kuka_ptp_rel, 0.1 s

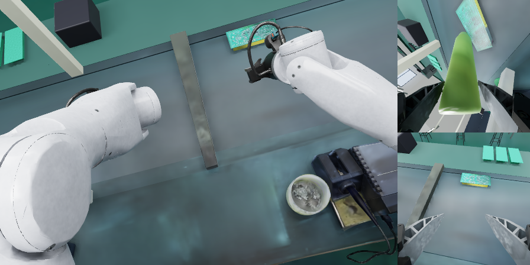R joints -38 -41 35 -94 105 51 -49, 564 -208 182, 58 7 -81, 14 -99 1, 82. L joints -38 -99 83 -91 -96 48 -5, 523 278 225, 41 66 -63, -84 0 -54, 66. Camera 141 -47 857, 39 8 -92, -21 -96 -17

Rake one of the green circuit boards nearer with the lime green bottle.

L: PTP_REL {A1 -0.51, A2 -1.35, A3 0.84, A4 -0.84, A5 -1.31, A6 -1.01, A7 0.30}
L: GRIP(27.9)
